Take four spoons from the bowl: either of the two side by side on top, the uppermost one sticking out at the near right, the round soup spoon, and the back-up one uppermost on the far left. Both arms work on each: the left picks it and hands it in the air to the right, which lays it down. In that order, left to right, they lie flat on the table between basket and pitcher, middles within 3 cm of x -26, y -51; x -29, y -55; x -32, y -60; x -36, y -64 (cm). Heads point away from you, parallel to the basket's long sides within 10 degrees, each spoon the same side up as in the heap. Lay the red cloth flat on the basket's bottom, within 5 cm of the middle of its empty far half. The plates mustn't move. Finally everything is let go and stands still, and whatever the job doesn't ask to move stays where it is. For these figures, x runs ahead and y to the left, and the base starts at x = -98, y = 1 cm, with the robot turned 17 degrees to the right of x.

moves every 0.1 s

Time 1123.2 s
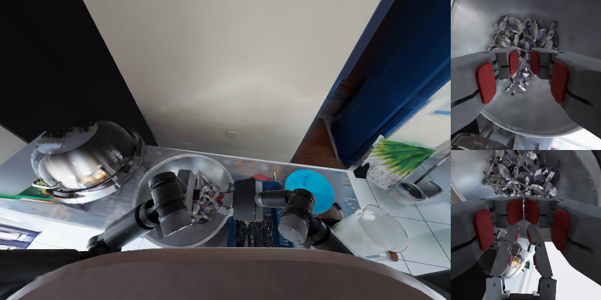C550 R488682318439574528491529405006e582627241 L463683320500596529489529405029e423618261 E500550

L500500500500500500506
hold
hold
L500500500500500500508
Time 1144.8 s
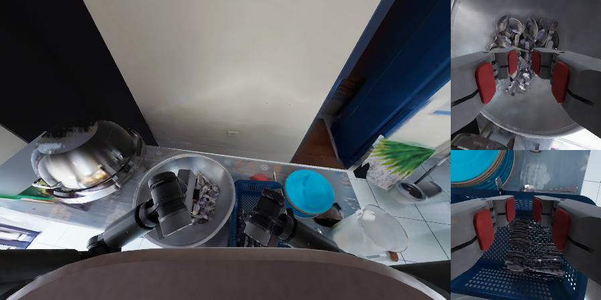C550 R568697298537593509497511401034e572621250 L463683321500596529489529405026e423618261 E500550

hold
L499500500500500500506
R500499500500500500506
hold
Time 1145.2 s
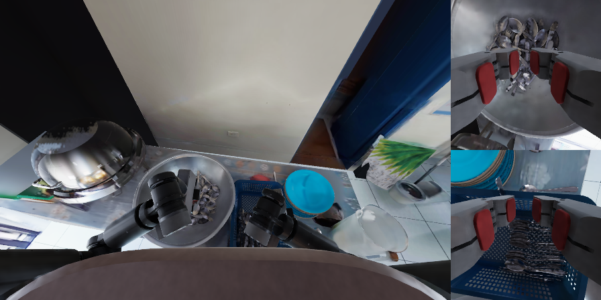C550 R568697298537593509497511401030e572621250 L463683321500596529489529405024e423618261 E500550

hold
R500500500500500500505 L500500500500500500507
hold
hold
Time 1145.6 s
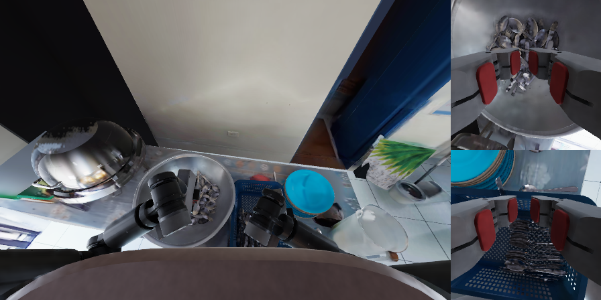C550 R568697298537593509497511401031e572621250 L463683321500596529489529405026e423618261 E500550

R500500500500500500505 L500500500500500500506
hold
hold
hold
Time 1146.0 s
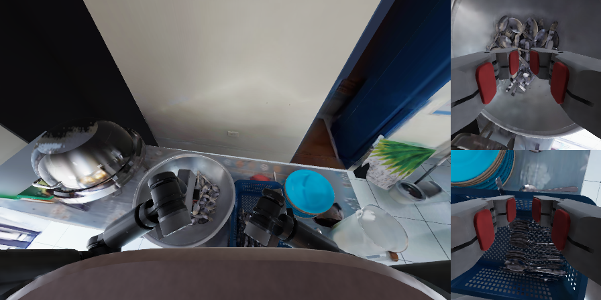C550 R568697298537593509497511401034e572621250 L463683321500596529489529405028e423618261 E500550

L500499500500500500505
hold
hold
L500500500500500500507
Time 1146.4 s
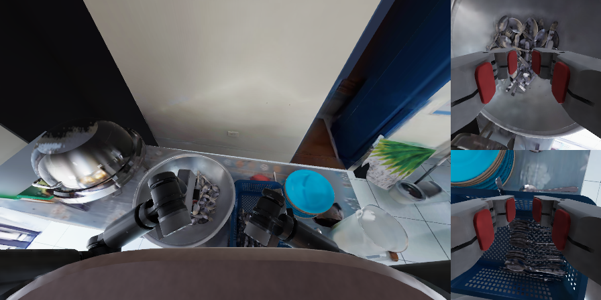C550 R568697298537593509497511401035e572621250 L463683321500596529489529405031e423618261 E500550

hold
hold
R500500500500500500506
L500500500500500500507
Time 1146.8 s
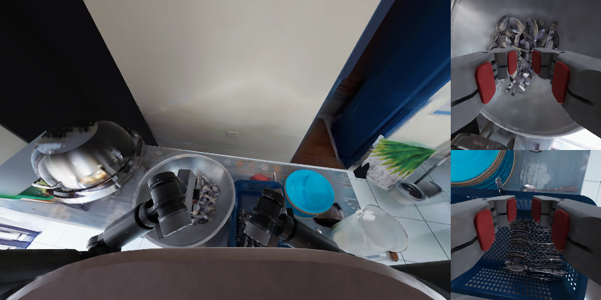C550 R568697298537593509497511401029e572621250 L463683321500596529489529405030e423618261 E500550

hold
R503499505499500500506
R505498510 L500500500500500500506
R506498512499501500500
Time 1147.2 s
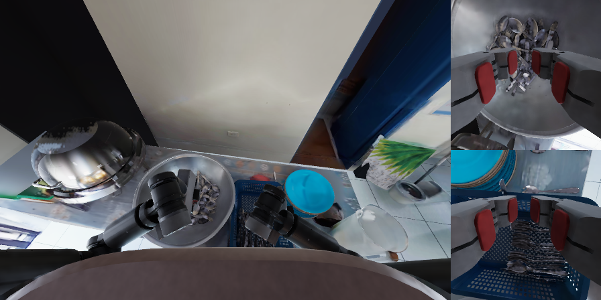C550 R569697300537593509497510401027e572621251 L463683321500596529489529405030e423618261 E500550

R505499510498501500506
R504498509 L500499500500500500505
R503498509 L500499500500500500506
R504499508499500500500
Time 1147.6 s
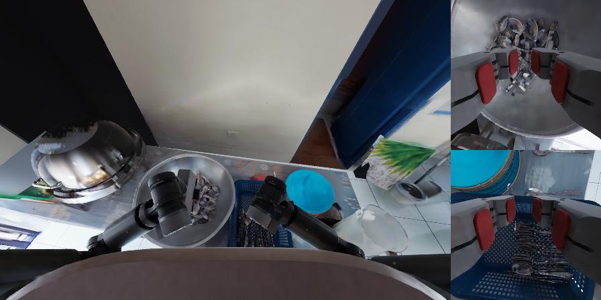C550 R571697304537593506496508400034e572619256 L463683321500596529489529405025e423618261 E500550

R504499507
R503499506 L500500500500500500507
R502499505499501500500
R502499504499501500505e504496511
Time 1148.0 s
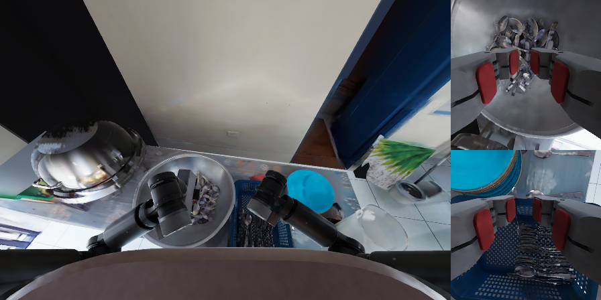C550 R572697306537593505495507400034e573618258 L463683321500596529489529405024e423618261 E500550

R501499505e506497510
R503499505 L500500500500499500507
R502499504500500499507
R502499503
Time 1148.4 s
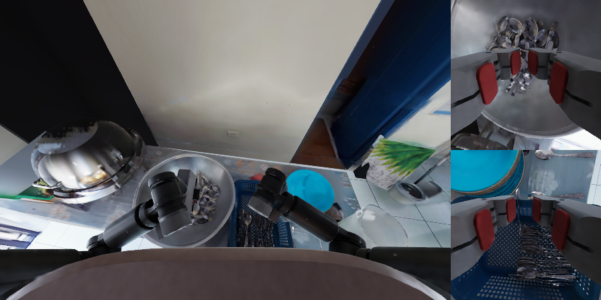C550 R573696308537593505495507400030e574617261 L463683321501596529490529405026e423618261 E500550

R501499503 L500500500500500500508
R501499503499500501507
R501499503e505497508
R501499503 L500499500500500500506
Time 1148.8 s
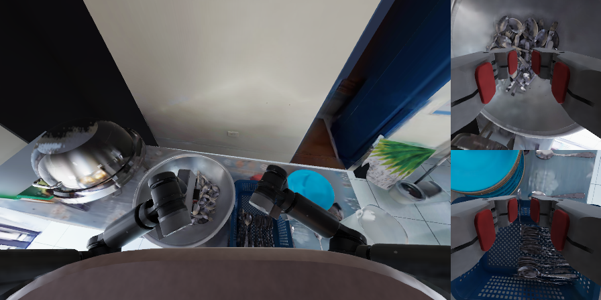C550 R574696309537593503495505400027e575616263 L463683321501596529490529405030e423618261 E500550

R502499503500500499506
R501500502
R501500502
R501499503500500500505 L500500500500500500507
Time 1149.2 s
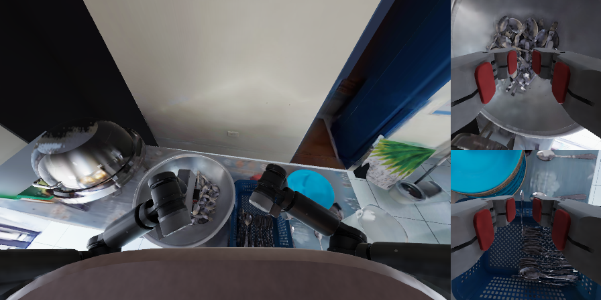C550 R574696310537593503495506400034e575616264 L463683321501596529490529405032e423618261 E500550

R501499503
R501500502
R501500502e505497506 L500500500500500500505
R501499502499500500500e505497507
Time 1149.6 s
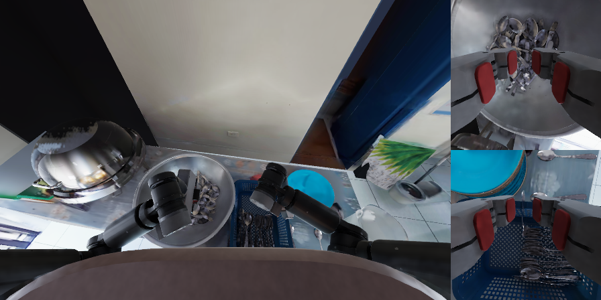C550 R575696311537593503495505400033e576615266 L463683321501596529490529405028e423618261 E500550

R502499503
hold
R500499500500500500505 L500500500500500500508
hold
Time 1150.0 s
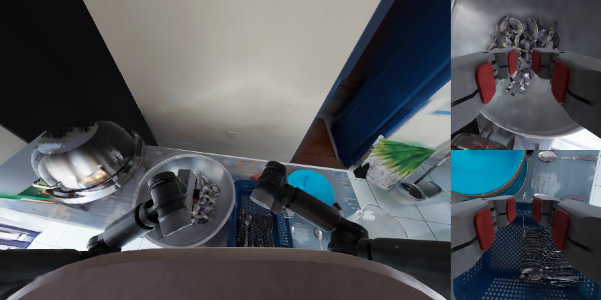C550 R575696312538593503495505400033e577614267 L463683321501596529490529405030e423618261 E500550

hold
R500500500500500500505 L500500500500500500505
hold
hold
